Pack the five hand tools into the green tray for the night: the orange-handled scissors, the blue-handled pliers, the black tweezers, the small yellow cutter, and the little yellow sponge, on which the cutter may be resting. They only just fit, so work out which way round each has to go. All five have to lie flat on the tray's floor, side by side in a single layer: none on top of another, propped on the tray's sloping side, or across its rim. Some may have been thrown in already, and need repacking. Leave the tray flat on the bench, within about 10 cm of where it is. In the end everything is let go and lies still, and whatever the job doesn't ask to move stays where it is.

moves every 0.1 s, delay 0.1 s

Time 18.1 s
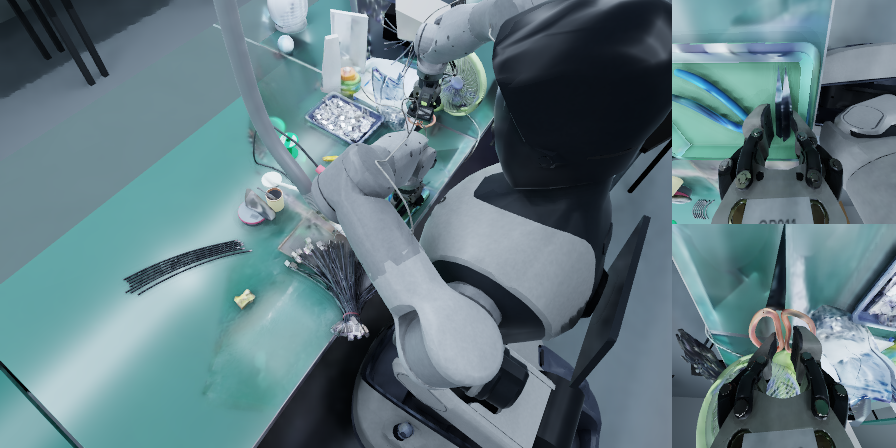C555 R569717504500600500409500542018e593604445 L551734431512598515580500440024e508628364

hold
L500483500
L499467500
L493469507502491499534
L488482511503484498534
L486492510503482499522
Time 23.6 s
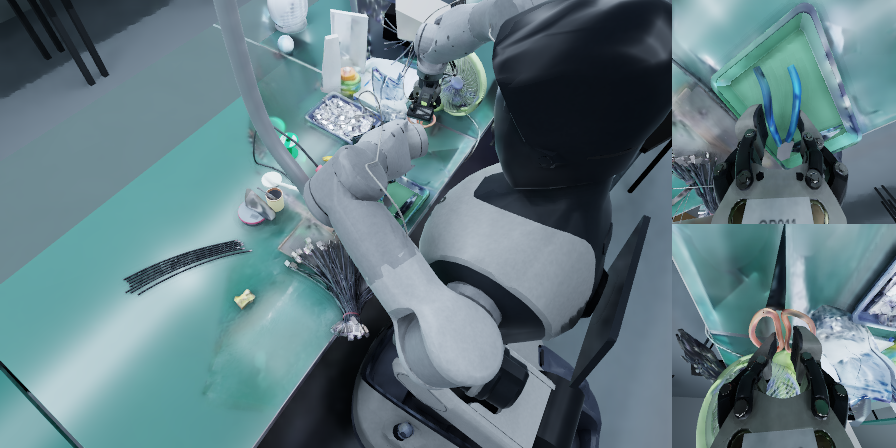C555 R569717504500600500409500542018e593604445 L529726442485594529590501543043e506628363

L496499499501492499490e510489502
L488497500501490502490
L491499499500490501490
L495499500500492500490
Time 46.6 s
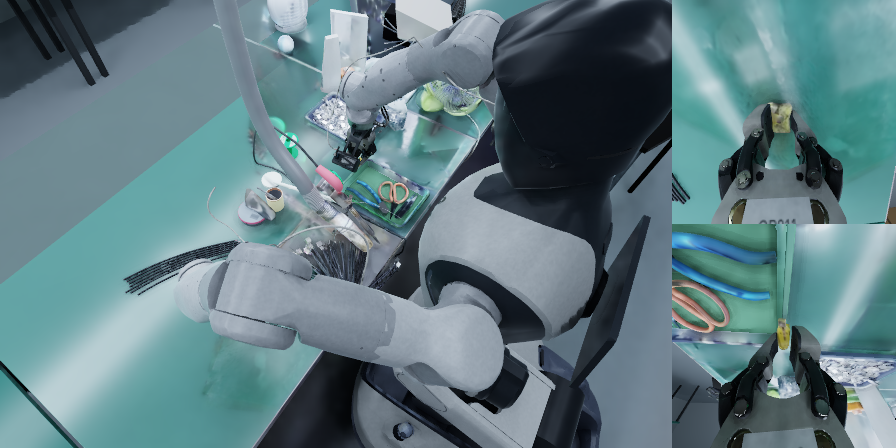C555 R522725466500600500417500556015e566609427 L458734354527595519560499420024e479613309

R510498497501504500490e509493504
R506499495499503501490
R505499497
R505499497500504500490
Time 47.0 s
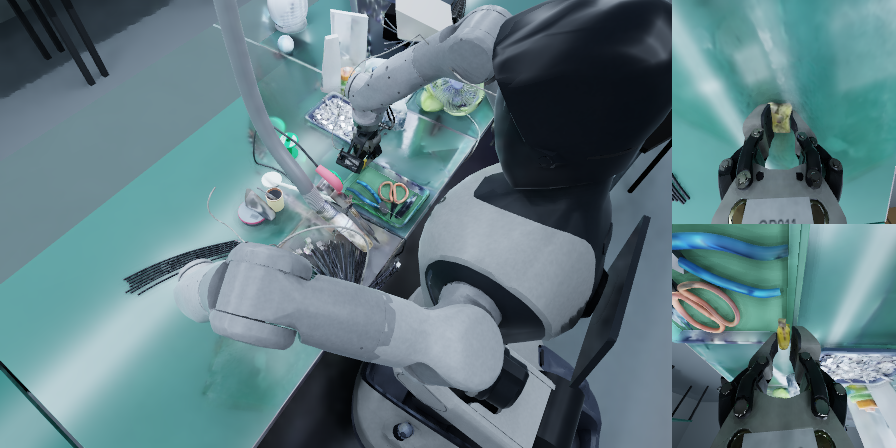C555 R525725465501600501420500560015e568607426 L458734354527595519560499420024e479613309

R504500496500506500490
R505500497500506500490e505497502
R504500498500504500490e507497506
R501499497
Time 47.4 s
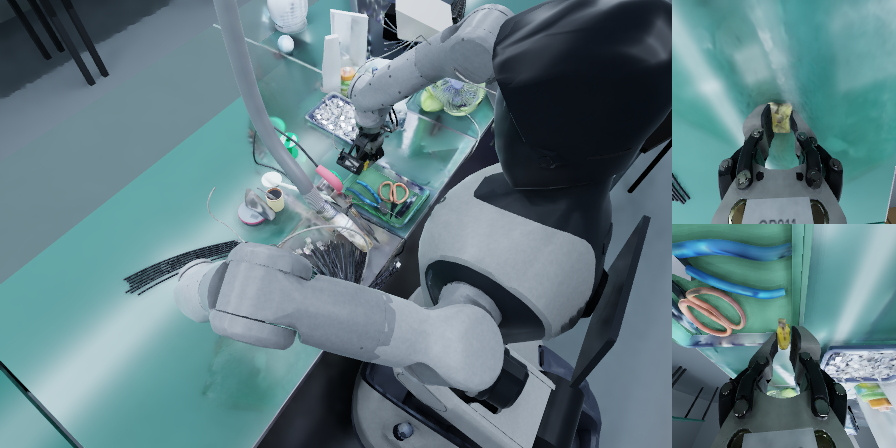C555 R527726463501600501425500566015e569606426 L458734354527595519560499420024e479613309

hold
hold
hold
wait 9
R500507500 L498499501501500500524
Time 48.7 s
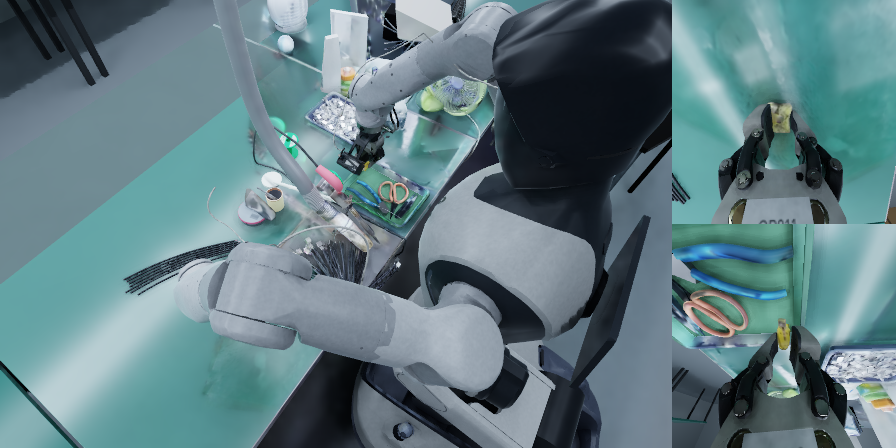C555 R527725463501600500425500566015e570606427 L458734354527595519560499420024e479613309

R500512500 L498497502501500500524
R501514499 L498497501500500500518
R501510499 L499497501
R500508500e501504508 L499496502
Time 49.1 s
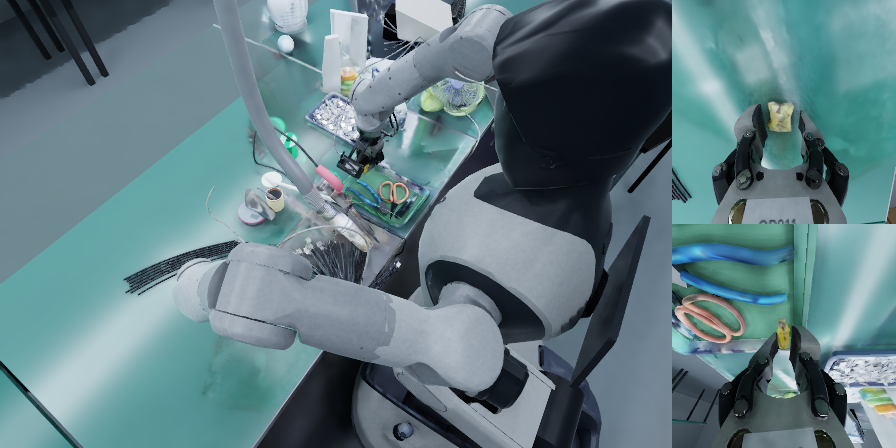C555 R527729463500600500425500566015e569608428 L457734354527594519560499420046e479613309

R500508500e501504509 L499496502
R500507499 L499497502
R500507500 L499497502
R500507500 L499496502
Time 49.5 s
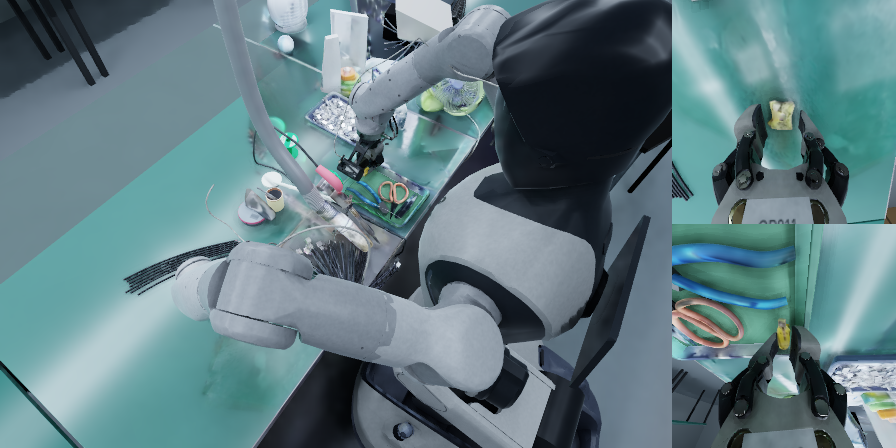C555 R527732463500600500425500566015e569609430 L457733354527594519560499420046e479613309

R500507500 L499496502
R499504500 L500498501
hold
hold
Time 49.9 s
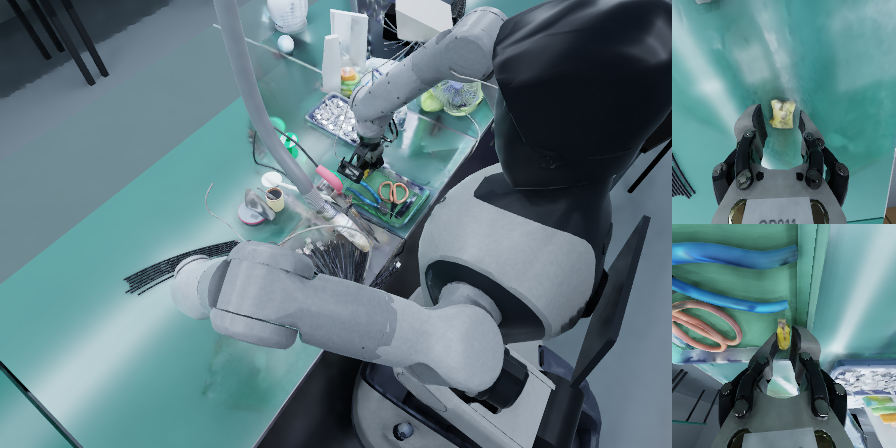C555 R527734463501600500425500566015e568610431 L457732355527594519560499420046e479613309

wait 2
L500502501500502500500
L500505501500504500500
L501506501500504500500
L501506500500503500500
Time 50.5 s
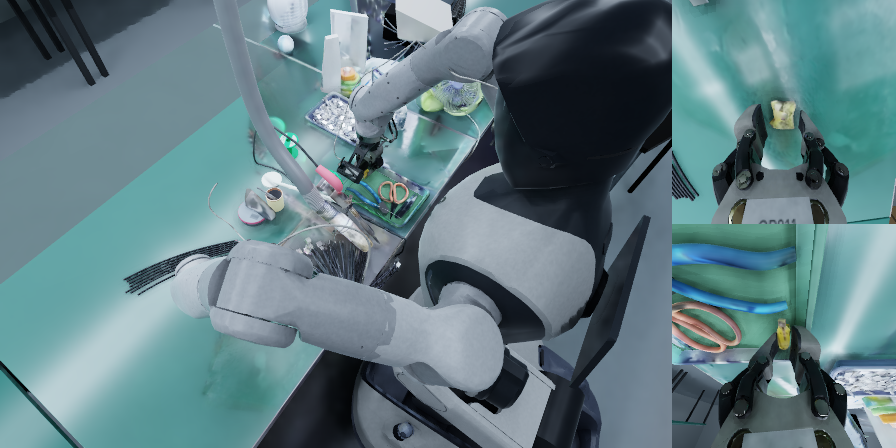C555 R527734463500600500425500566015e568610431 L457733355527595518557499418046e479613310

L501506500500504500500
L501506500500504500500
L500503501500502499462
L500502501500500499462
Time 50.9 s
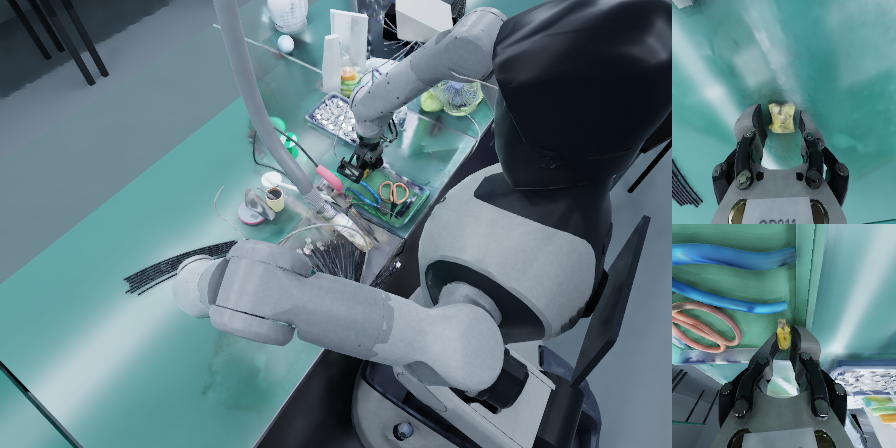C555 R527734463500600500425500566015e568610431 L457735355528594517553499415034e478615311

L500502500500500500475
L499502501501500501483
L499502501501500501484
L499502501501500501484
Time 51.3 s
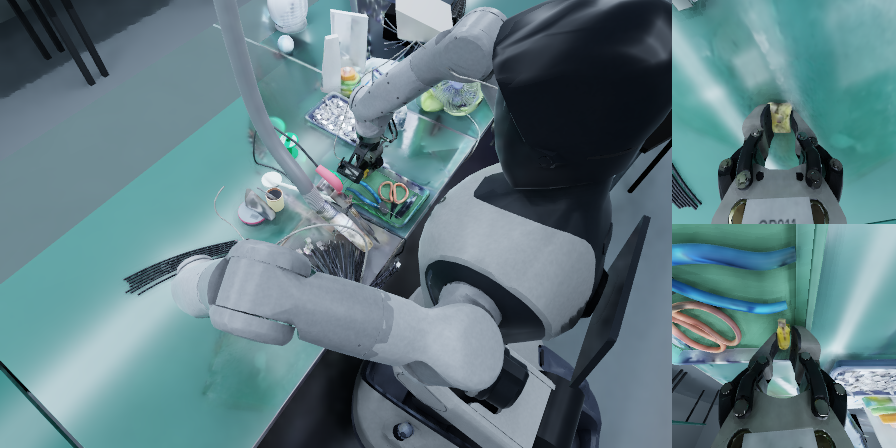C555 R527734463500600500425500566015e568610431 L457735354529594516553499415025e478615311

L499502501
L499502501
L499502501
L499502501
L499502501
L499502501
L499502501
L499502501
L499502501
L499502501
L499502501
L499502501
L499502501
L499498502500500500524
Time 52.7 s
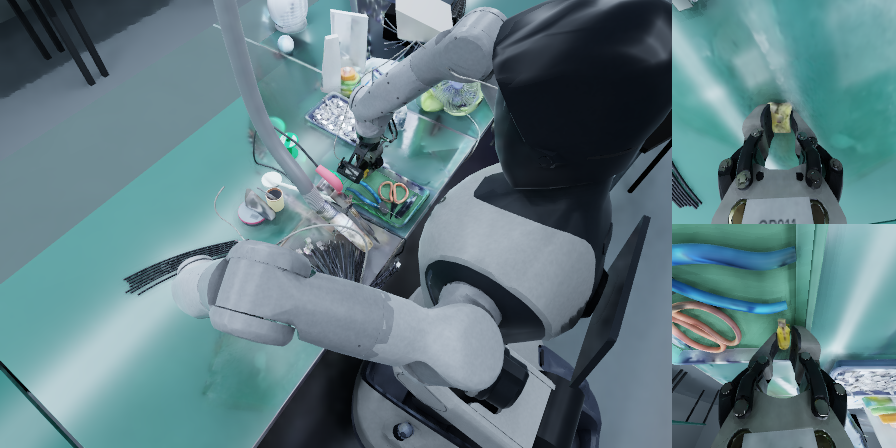C555 R527734463500600500425500566015e568610431 L457735354529594517553499415025e478614311

L499495502500500500524
L501494503500501500518
L503495505
L504497505500502500500
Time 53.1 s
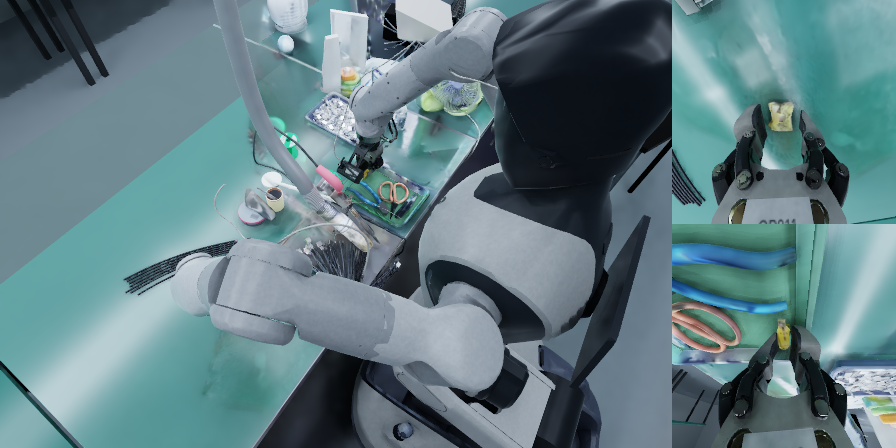C555 R527734463500600500425500566015e568610431 L458733355529594516552499415047e479614311

L503498504
L502498502
L501499501
hold
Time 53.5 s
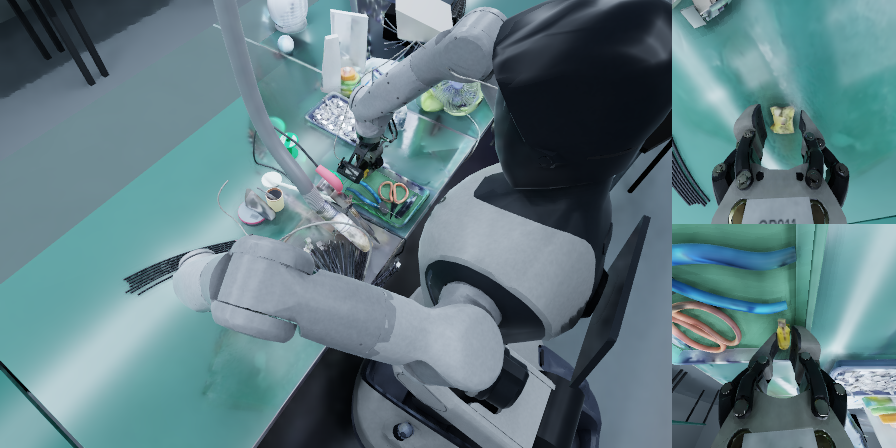C555 R527734463500600500425500566015e568610431 L458732356529594516551499414047e479613311

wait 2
L500503501
L500505500
L500507499
L500507499
L500505500500501500476
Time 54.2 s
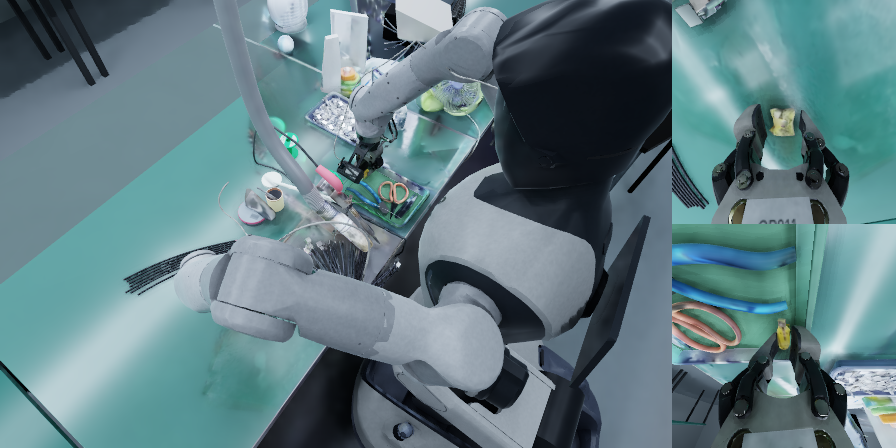C555 R527734463500600500425500566015e568610431 L459734356529594516551499414047e479614312

L499502500500501500476
L499500500500500500485
L500501500500500500491
L500501500500500500491
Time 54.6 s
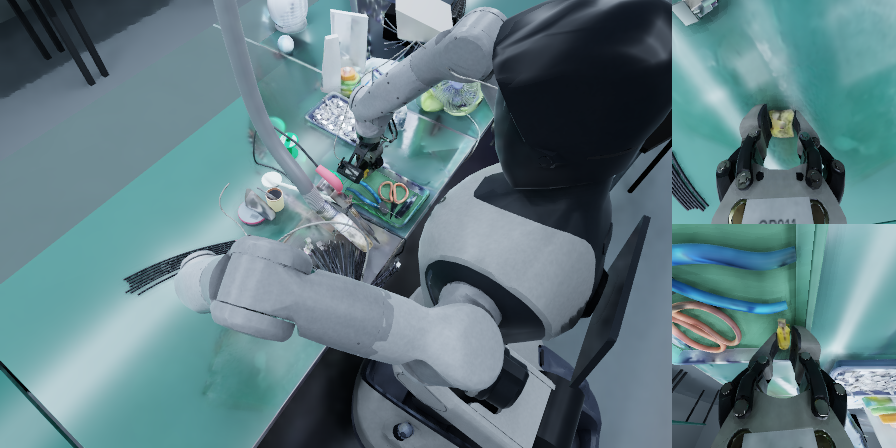C555 R527734463500600500425500566015e568610431 L458735356529594516550499414032e478615312

L500501500500500500492
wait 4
R500500500500499500514
R500500500500499500506
hold
hold
hold
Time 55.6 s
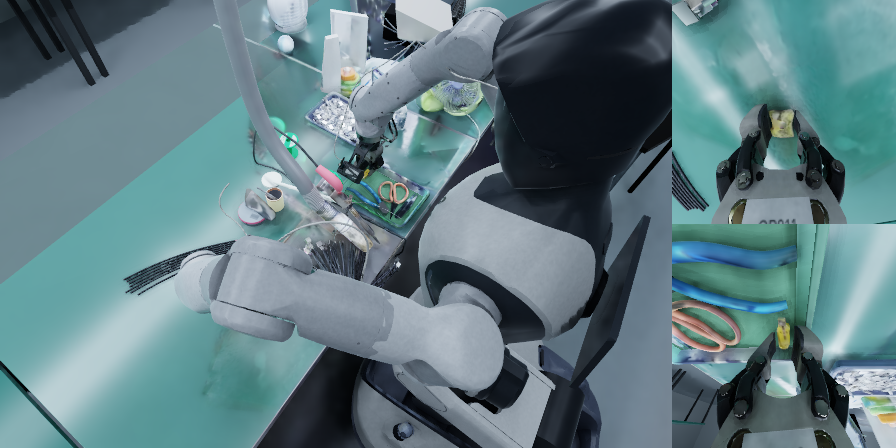C555 R527734463501600501424500565021e568609430 L458735356529594516550499414032e479614312

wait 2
R501484501 L501483500
R501469501 L503466501
R505467511 L513466508502498502490
R512474519 L523476512503497502490
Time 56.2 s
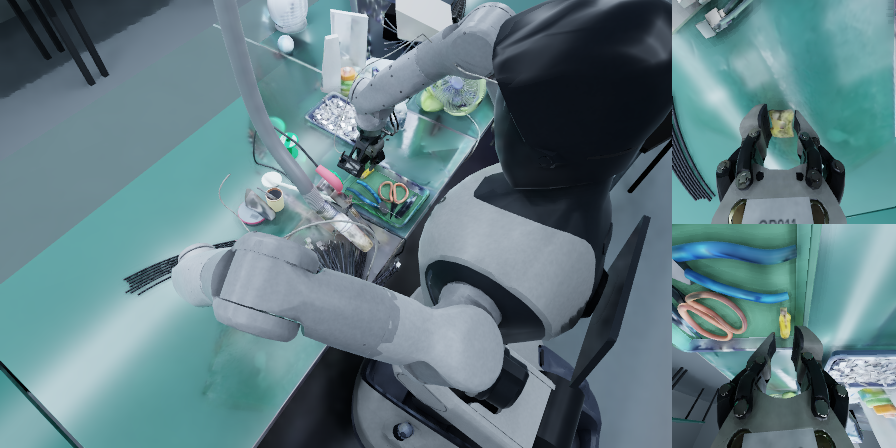C555 R527725464501600500424501565021e572606430 L460726358527595517552500414032e482609310

R517478524 L531481511503497501490
R511486516 L519487507
R511487517e518495512 L520488508502499501490e514484502
R516485522e523495515 L525486512502497501500e517481502
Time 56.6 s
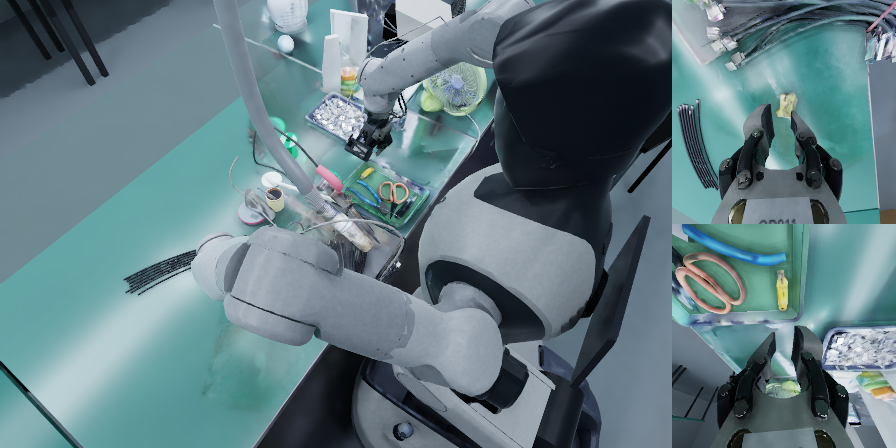C555 R534719471501600500424501565021e579603432 L470720362526594522555504417021e487601307

R517481526 L531483512502497502500
R511487517 L520488508
R511488518 L521488508502500501500
R516485523 L526486512502498501500
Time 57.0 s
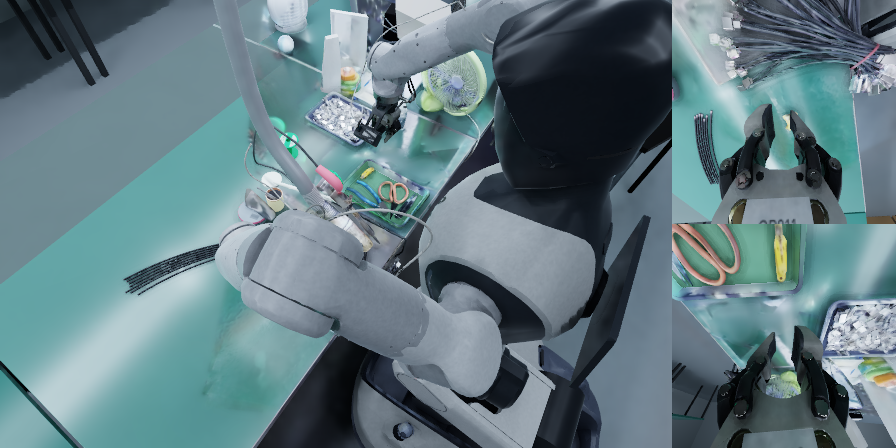C555 R539713478501600500424501565021e587602437 L479715366523594525558507419021e494595307

R518482528 L532483514502498502500
R511488518 L520488508
R511488518 L521489508502499501500
R516484522 L526486512502496502500
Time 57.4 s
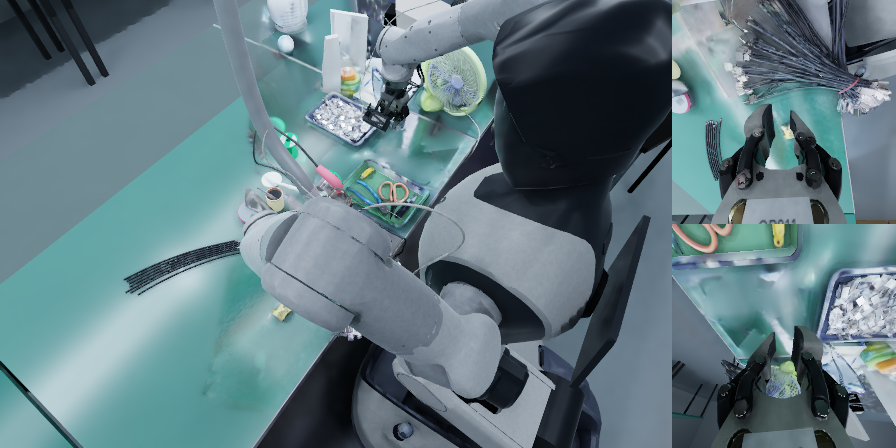C555 R545708487501600500424501565021e592601440 L489710370520594528561511422021e500590307

R518481527 L531484513502497502500
R512488519 L520489508
R515488521 L520490509501498501500
R518486523 L526488513501496501500
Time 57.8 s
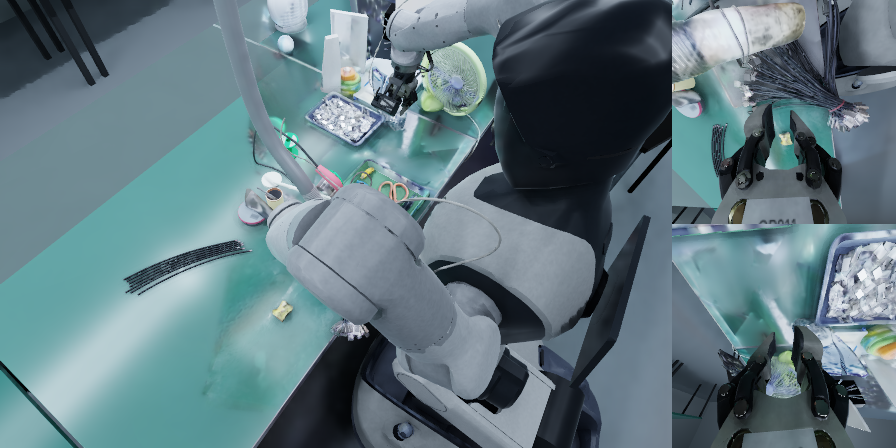C555 R551702494500600499424500565021e593600439 L499705375517593532565513425021e507585308

R521482528 L532486514501497502500
R514489519 L521491509
R514489519 L521492509501498501500
R517486522e496503502 L526490513501494501500
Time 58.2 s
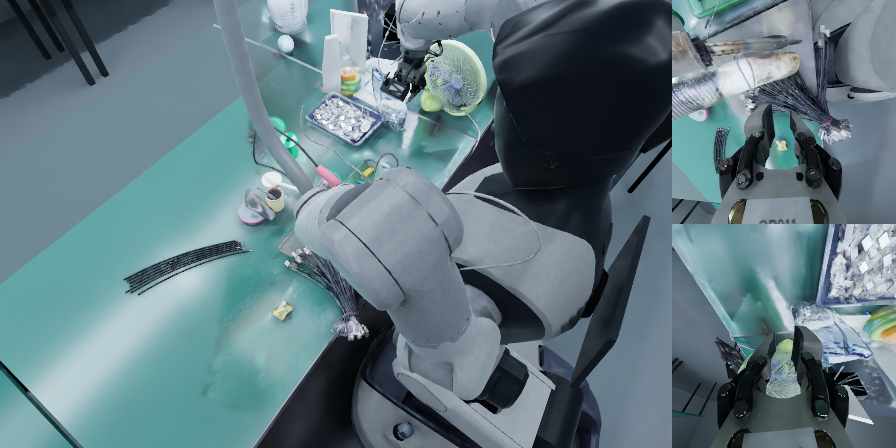C555 R557697502500600499424500565021e591600438 L509701380515593534570515430021e516582309

R520483528 L531488515500495501500
R513489520 L520492510
R510491515 L520493511500498501500
R512491515e492504501 L526492515500494501500
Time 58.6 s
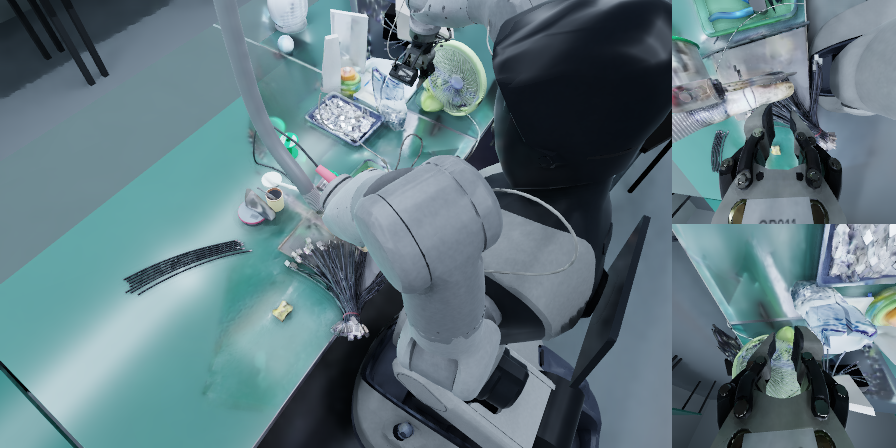C555 R562691510500600500424500565021e590602440 L519697385512593535575515435021e524579312

R514489519e491505502 L530491518500495501500
R511493514 L520494511e512498503
R505497506 L515498518500498501500
R502500501e486503494 L517501527500496499500
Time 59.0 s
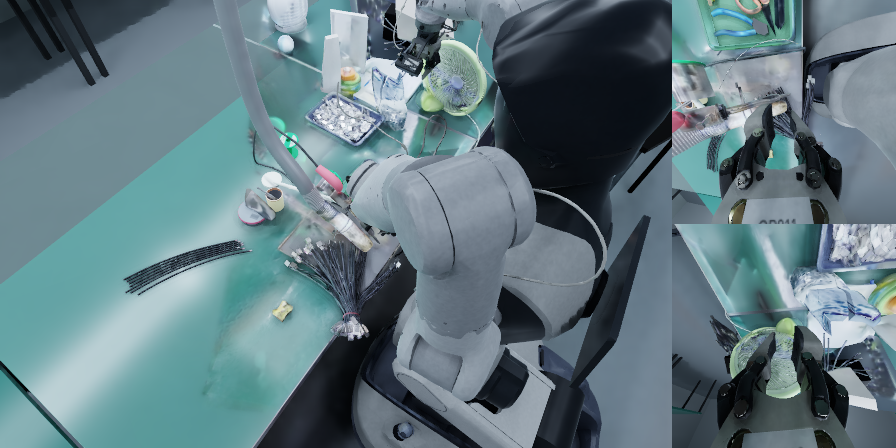C555 R566689514500600500424500565021e588603440 L528695391509593535579515441021e530578316

Re481504492 L520503531499497499500
R504500502 L512502519
R503500502 L505506521
Re484505494 L502512528499500499500
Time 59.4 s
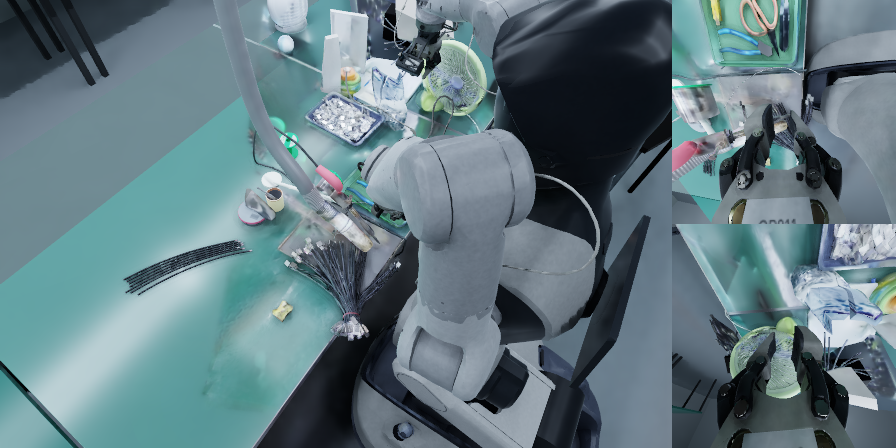C555 R567689515501600500424501566021e584604439 L533697401509593535581514443021e532581325

Re479507492 L503515533
R502500501 L502510522499501498500
L501510522e483513520
L499514528499500499500e479518525
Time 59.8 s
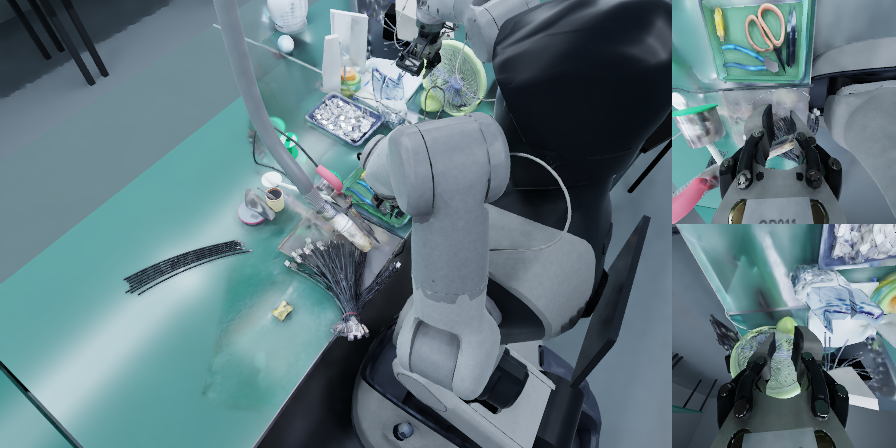C555 R567689515501600500424500566021e580606438 L533702411510594533581512442021e530585336

Re482508494 L502517533499501497500
Re481508494 L501511522
R503500501 L498511521499500499500
L497514527498500499500e479523521
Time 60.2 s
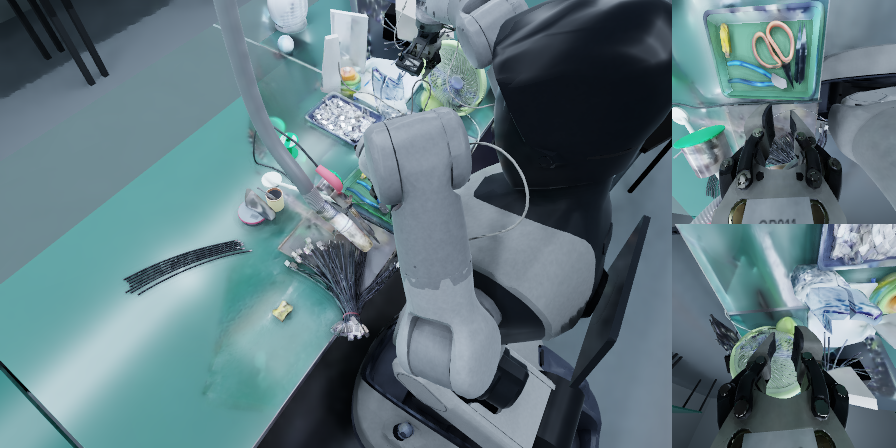C555 R567689515501600501424500565021e577607437 L534707422513594531580509441021e524593345

L498517533499500498500e473530524
L502510523500500497500
Re489506496 L501510522499501498500
Re489506496 L500513529e485529519
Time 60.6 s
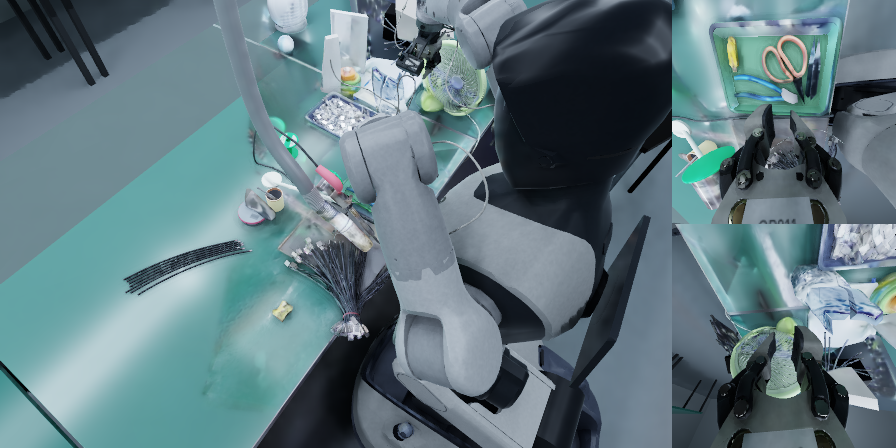C555 R566689514500600500424500565021e576608437 L534712432515594529580506440021e518602353

R502500501 L498517534499500498500e481537521
L503511522500500496500
L501511522500500498500
L500512526499501499500
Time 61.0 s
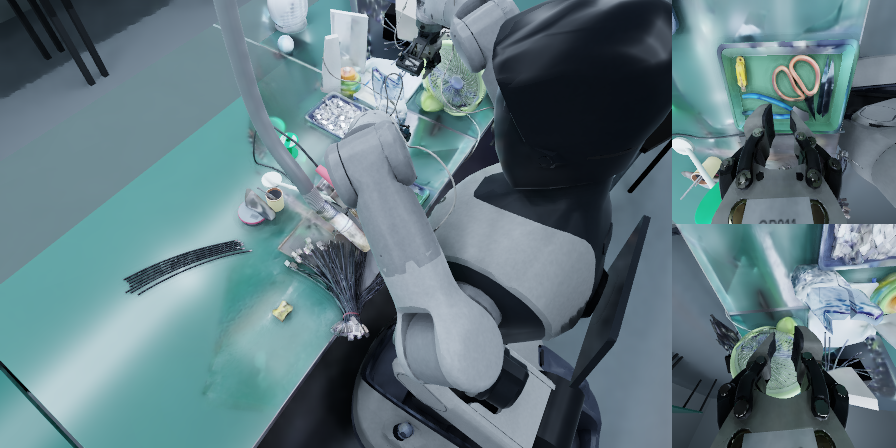C555 R567689515501600500424500565021e574609436 L534718443518594528580503439021e513614360

L498513527499500499500e489538515
L497511523499500499500e486536510
L503505514500499496500
L502504511
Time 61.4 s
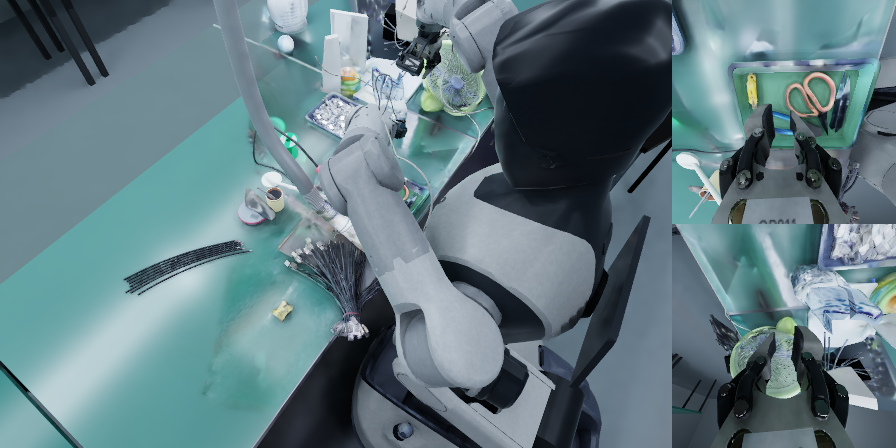C555 R566689515500600500424500565021e574609436 L534722451519595526579501439021e512625365

L500505511
Re495503498 L499506511e498518505
Re495503498 L498505508e496517504
L501502508500500498500
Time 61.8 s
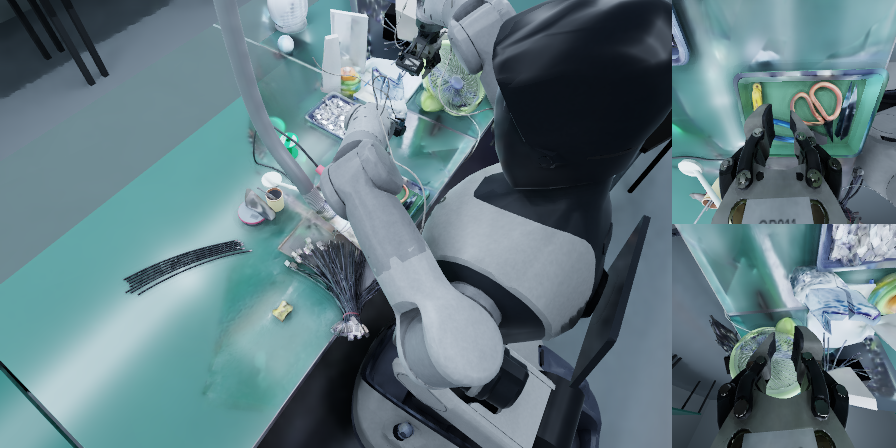C555 R566689515500600500424500565021e573609436 L534724455519595526579501439021e512630367

L500502507
L500502506
L500503505
L498503505
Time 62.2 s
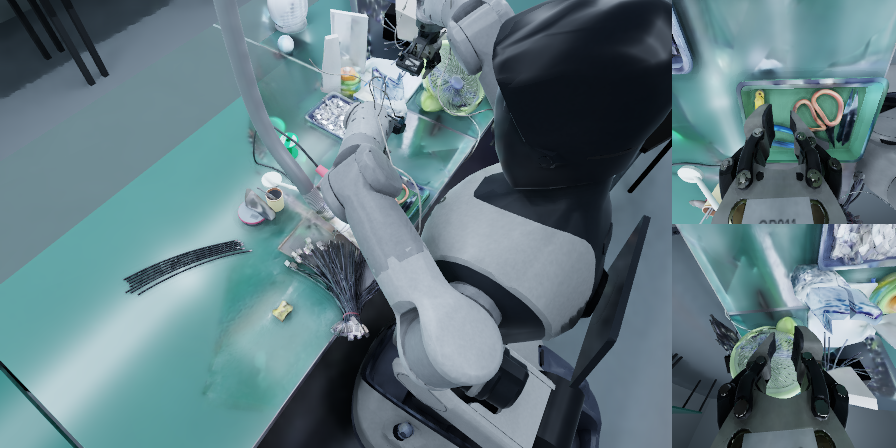C555 R566689515501600500424500565021e573610436 L534725457520594526579500439021e512634368

L499502503
L499501501
hold
hold
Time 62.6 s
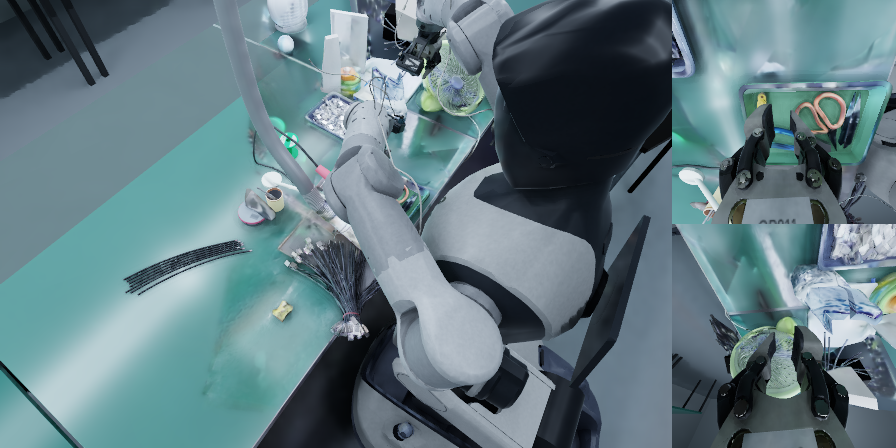C555 R566689515500600500424500565021e572610436 L534725458520594526579500439021e513633368

hold
L499490488499496500537
L500480477499492500537
L500475471499490500525
L502478468499490500506
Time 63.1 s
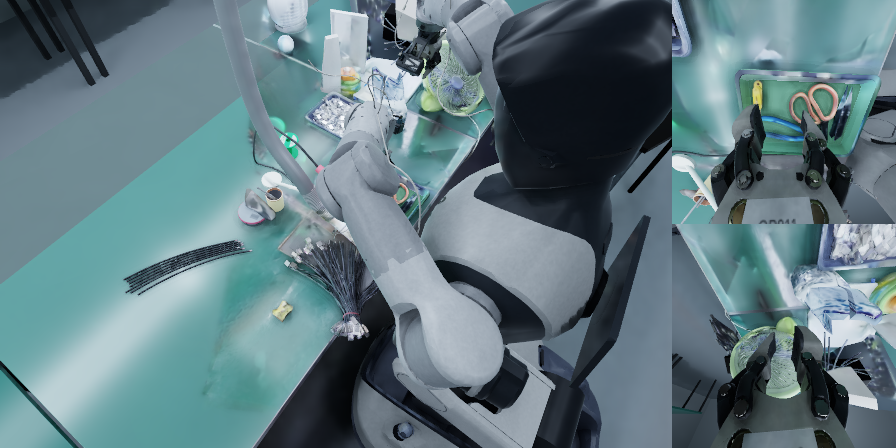C555 R566689515500600500424500565021e572610436 L533720451517595527585499448057e509626364

L503481466500490500500
L502488479500494500500e485487483
L502487479499495500500e486490483
L504484474500491499500
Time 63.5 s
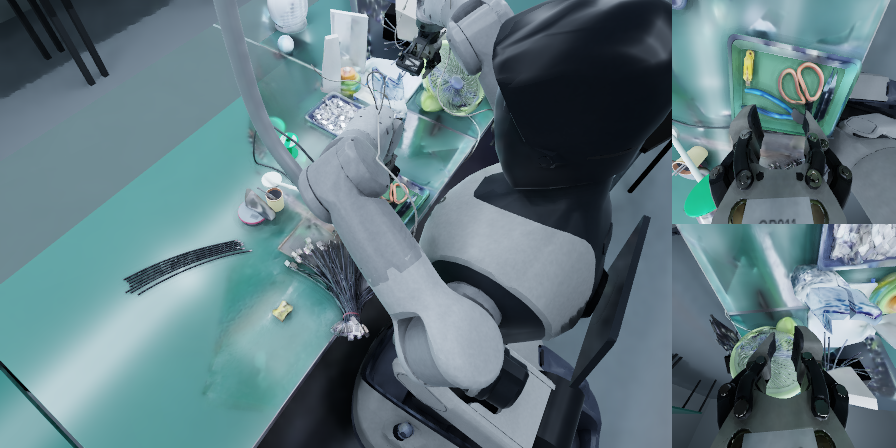C555 R566689515500600500424500565021e572610436 L533715440514595528591499459057e503616356

L503481468500489500500
L503487480500494500500
L502487480500495500500
L501484473500491500500
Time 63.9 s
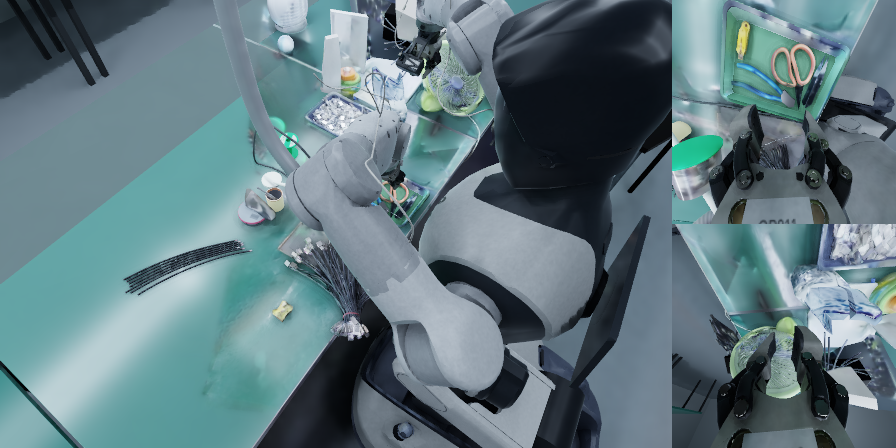C555 R566689515500600500424500565021e572610436 L533710430510595528596498471057e500610348

L502480469500489500500
L503487481500494500500
L502487481500495501500
L501484473500491500500
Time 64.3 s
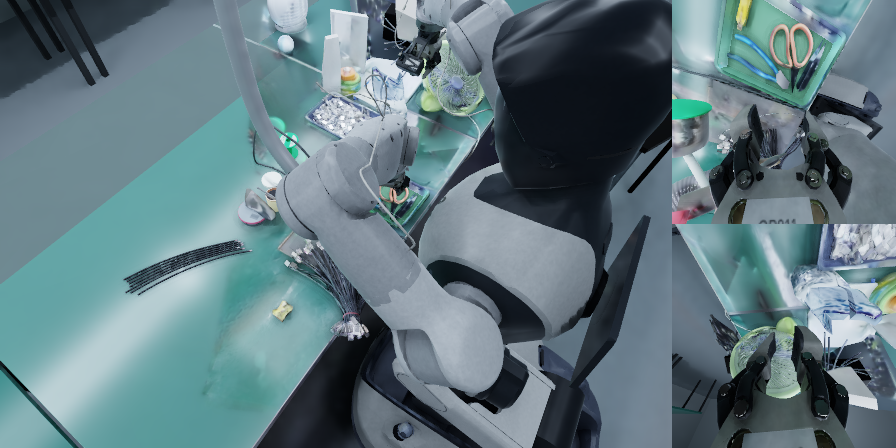C555 R566689515500600500424500565021e572610436 L533704420506596528599498484057e498604340

L501481469500489500500
L501488481500494500500e505484483
L499488481500496501500e506484481
L493486473500492501500
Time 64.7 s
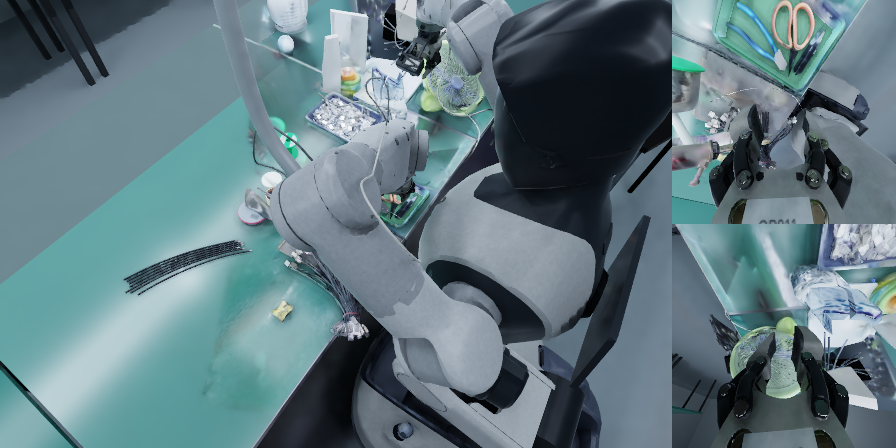C555 R566689515500600500424500565021e572610436 L533699410503596528600498495057e498599331

L494483467499491500500
L498489481500495500500
L493491482500496500500e505489479
L487490474499495500500e504488470
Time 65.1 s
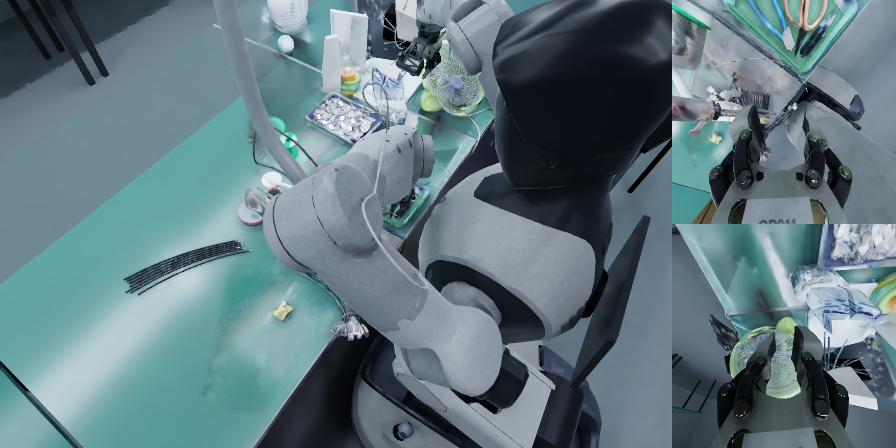C555 R566689515500600500424500565021e572610436 L531694400502596526600497505057e497594321

L482487469499494501500
L490492481499496500500
L486499483499496500500
L478502477499493500500
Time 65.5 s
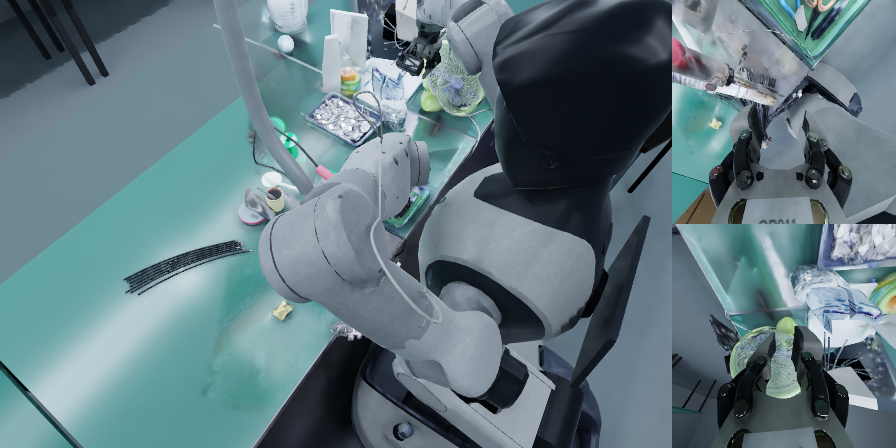C555 R566689515500600500424500565021e572610436 L525691391500597525599497512057e497592311

L474503473499491500500
L485502484499495500500
L484507486499494500500
L477511484500491500500
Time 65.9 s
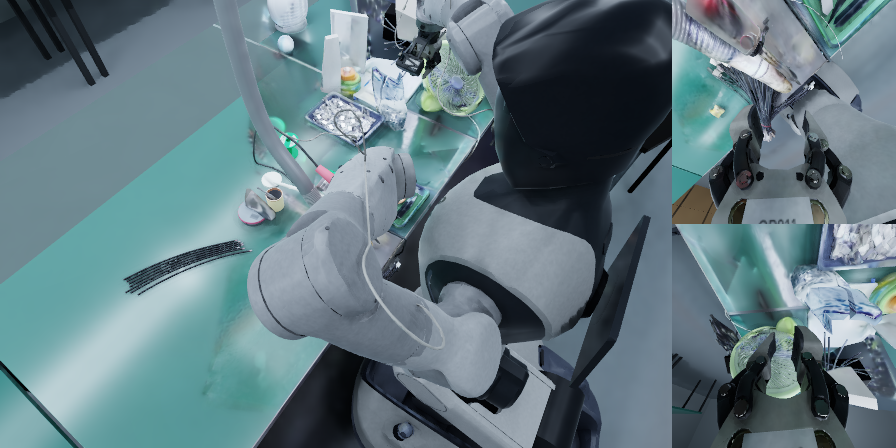C555 R566689515500600500424500565021e572610436 L517693383497597523598497521057e495594303

L473515480499489499500
L484509487499493499500
L484511488500493499500
L477515486500490500500
